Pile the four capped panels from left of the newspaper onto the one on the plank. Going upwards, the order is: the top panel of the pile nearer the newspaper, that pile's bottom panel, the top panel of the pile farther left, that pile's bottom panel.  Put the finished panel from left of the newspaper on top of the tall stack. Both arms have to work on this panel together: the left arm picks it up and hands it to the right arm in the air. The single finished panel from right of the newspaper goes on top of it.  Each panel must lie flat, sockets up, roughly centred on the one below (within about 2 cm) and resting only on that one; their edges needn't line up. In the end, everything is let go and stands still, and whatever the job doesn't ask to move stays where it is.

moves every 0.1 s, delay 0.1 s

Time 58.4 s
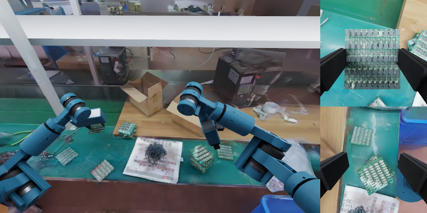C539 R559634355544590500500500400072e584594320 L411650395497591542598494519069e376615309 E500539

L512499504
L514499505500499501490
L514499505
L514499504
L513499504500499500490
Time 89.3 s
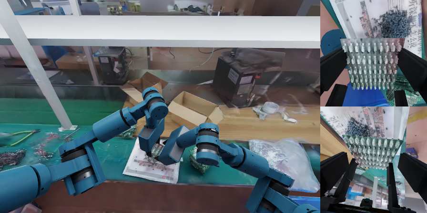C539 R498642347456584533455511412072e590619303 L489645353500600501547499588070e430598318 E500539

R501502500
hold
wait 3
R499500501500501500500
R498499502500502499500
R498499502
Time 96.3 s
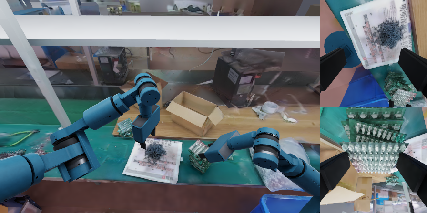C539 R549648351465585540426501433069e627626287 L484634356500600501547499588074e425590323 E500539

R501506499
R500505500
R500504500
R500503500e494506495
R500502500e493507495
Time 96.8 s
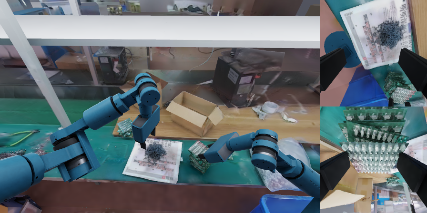C539 R549650351465585540425500433069e627627286 L484634356500600501547499588074e425590323 E500539

R499501499
R500501499500500500514
hold
hold
hold
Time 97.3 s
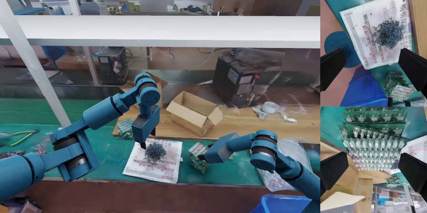C539 R549651351465585540425500433074e626628284 L484634356500600501547499588074e425590323 E500539

hold
hold
R499497500
R497494500
R498492500
R499491501
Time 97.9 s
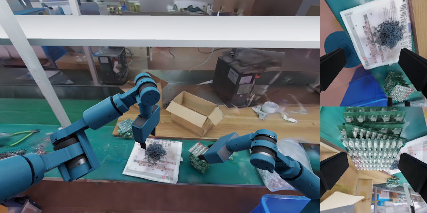C539 R549650351465585539425500433073e625628285 L484634356500600501547499588074e425590323 E500539

R500488501
R500486500e492499506
R500485500e490500506
R499487500
R499487501
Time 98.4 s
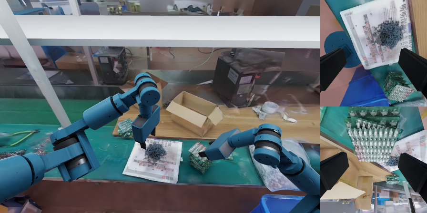C539 R549644351465585539425500434073e622627288 L484634356500600501547499588074e425590323 E500539

R499486500
R500485500
R500487501
R500493501e493501502
Re494503499
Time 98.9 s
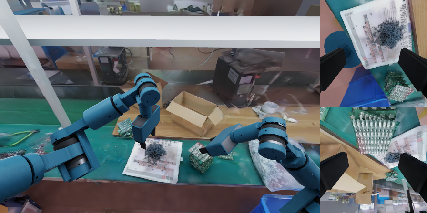C539 R549637351465585539425500433073e621624292 L484634356500600501547499588074e425590323 E500539

hold
hold
hold
R504504505498504499500e499499502
R516514517493514497500e498493508
R531522528488525495500e497487515
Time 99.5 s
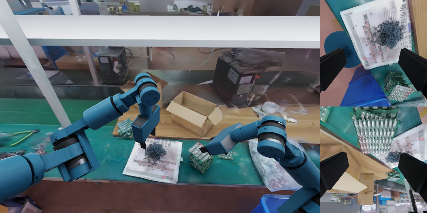C539 R551639353468587539422499438073e619624293 L484634356500600501547499588074e425590323 E500539

R542525533486532493500e496483519
R545522531486533492500e495481520
R540516524489529493500e496483518
R526508515494519495500e497489511
R510502506498507498500e499496504
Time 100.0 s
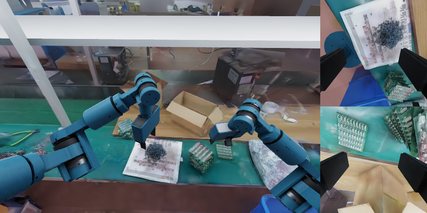C539 R571650367497596527401501488073e618617301 L484634356500600501547499588074e425590323 E500539

hold
hold
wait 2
R508511503499505499500e500501498
R525535509496517495500e500504496
R540552510494524492500e499505495
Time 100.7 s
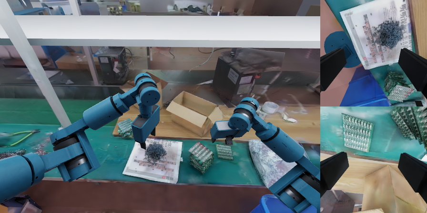C539 R576654369503597525400503499073e617616302 L484634356500600501547499588074e425590323 E500539

R535543506496519493500e500505495
R516519501498508497500e500502498
R503503500
hold
hold
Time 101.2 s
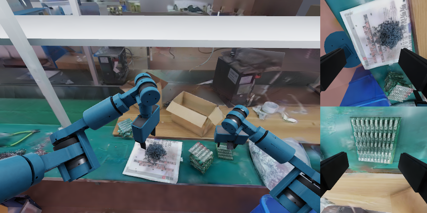C539 R586668371514597518403511520073e617618301 L484634356500600501547499588074e425590323 E500539

hold
R499505499
R498510499500500499500
R499511499499500498500
R499512499
R500512499
R500512499
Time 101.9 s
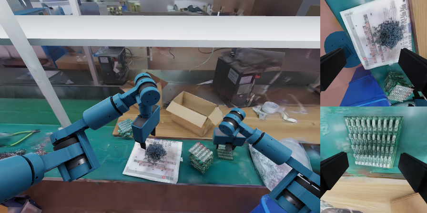C539 R586672371516597517403512520073e616619300 L484634356500600501547499588074e425590323 E500539

R500509499
R501507500
R500505500
R500503500
R502501499
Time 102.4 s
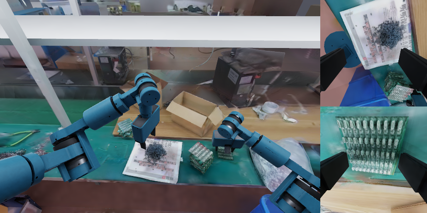C539 R586676371516597517403512520073e616620299 L484634356500600501547499588074e425590323 E500539

R505499499
R505499499
R504500499
R504501499500500502500
R503501499501500503500
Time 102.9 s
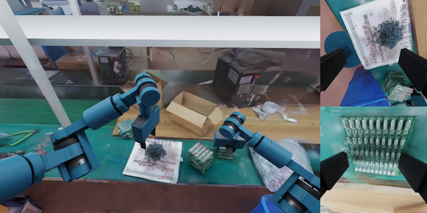C539 R588677371515597517403512520073e617620298 L484634356500600501547499588074e425590323 E500539

R503501499501500504500
R502502500501500505500
R502503500501500505500
R501503499501500505500
hold
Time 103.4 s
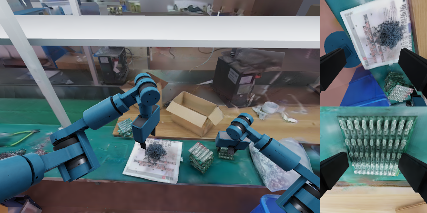C539 R589678371507598519402503520073e621622295 L484634356500600501547499588074e425590323 E500539

R501500500
R501499501500500500472
R501499500500500500472
R500500501500500500477
R500500501500500500477
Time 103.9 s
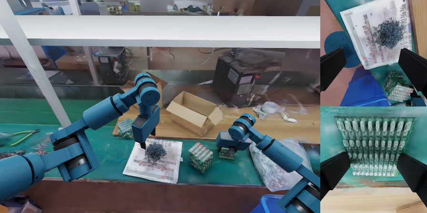C539 R589678371506598519402502520069e622622294 L484634356500600501547499588074e425590323 E500539

R500497500500500500477
R500496500
R500494500
R500493500
R500490500
R500487500
R499485501
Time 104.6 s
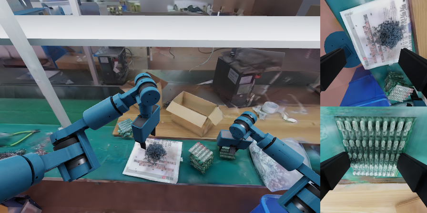C539 R589674370506598519402502520069e623621295 L484634356500600501547499588074e425590323 E500539

R500487501
R500487501
R500487500
R499486501
R500487501
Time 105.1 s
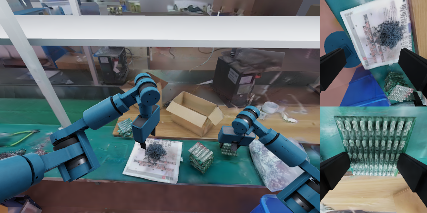C539 R589667370506598519402502520069e623619298 L484634356500600501547499588074e425590323 E500539

R499487501
R498486500
R498485500
R498487501
R499487501
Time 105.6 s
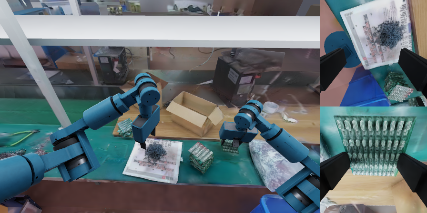C539 R589660370506598519402502520069e623616300 L484634356500600501547499588074e425590323 E500539

R500486501
R499486501
R499488500
R500487500
R500486501
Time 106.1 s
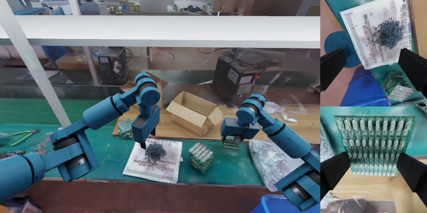C539 R589654370506598519402502520069e623614302 L484634356500600501547499588074e425590323 E500539

R499485501
R499487501
R500493501
R500498500e495502500
Re495503499
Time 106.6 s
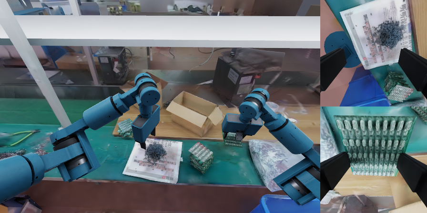C539 R589648370506598519402502520069e622611305 L484634356500600501547499588074e425590323 E500539

hold
hold
hold
R472501494500494500490e485502503
R413501475500480500490e455507507
R374498456500470501490e432509508
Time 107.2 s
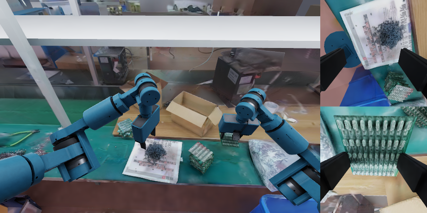C539 R578648368504598520401502512069e617612305 L484634356500600501547499588074e425590323 E500539

R397495458501476501490e443506504
R454496480501490501490e474502501
R491499496
hold
hold
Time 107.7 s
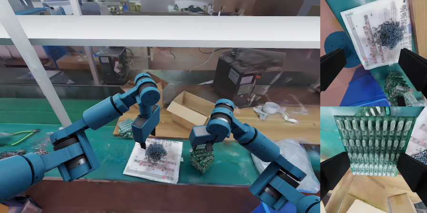C539 R546646356498598521401501486069e599615307 L484634356500600501547499588074e425590323 E500539

hold
R500503499499499500490
R500505499
R501505500
R502505501
R502504501
R501503500
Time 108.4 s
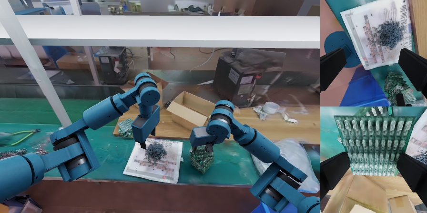C539 R547649356498598520401501485069e599616306 L484634356500600501547499588074e425590323 E500539

R500502499
R500501499
R500501500500500499514e495503498
Re495502498
hold
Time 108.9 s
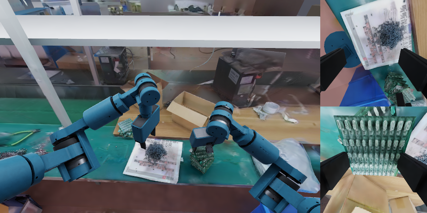C539 R547649356498598520401502485072e599616306 L484634356500600501547499588074e425590323 E500539

hold
hold
hold
R499497500
R498494500
R498492500
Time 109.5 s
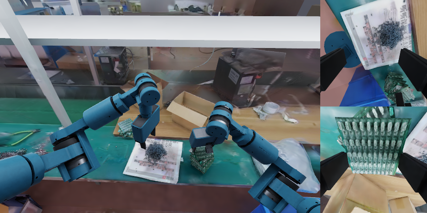C539 R547649356499598520401502485073e598616306 L484634356500600501547499588074e425590323 E500539

R499491500
R499489500
R500486500
R500485501
R499486501
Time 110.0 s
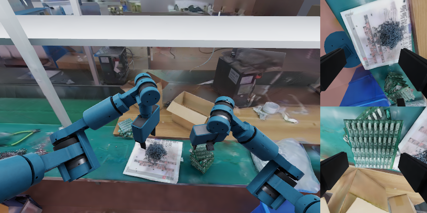C539 R547644355499598519401502485073e597614308 L484634356500600501547499588074e425590323 E500539

R499486500e491497502
R499486500e490498502
R499492500
R500497501
R500500500
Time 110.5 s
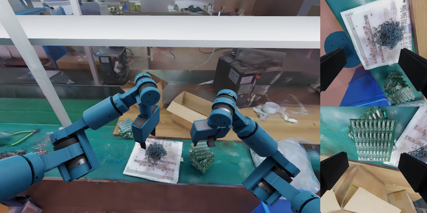C539 R546638355499598519401502485073e594612310 L484634356500600501547499588074e425590323 E500539

hold
hold
hold
hold
hold
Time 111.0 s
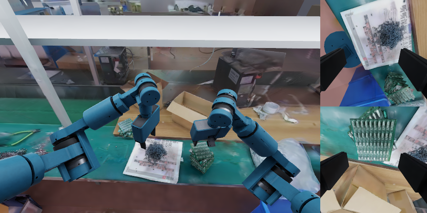C539 R546638356499598520401502485073e594612310 L484634356500600501547499588074e425590323 E500539

hold
hold
hold
hold
hold
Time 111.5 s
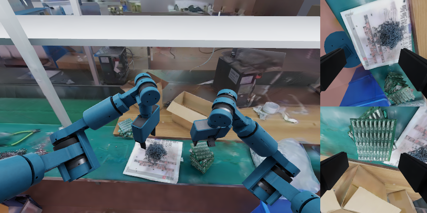C539 R546638356499598520401502485073e594612310 L484634356500600501547499588074e425590323 E500539

hold
hold
hold
hold
hold
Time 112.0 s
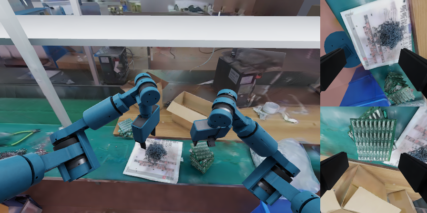C539 R546638356499598520401502485073e594612310 L484634356500600501547499588074e425590323 E500539

done
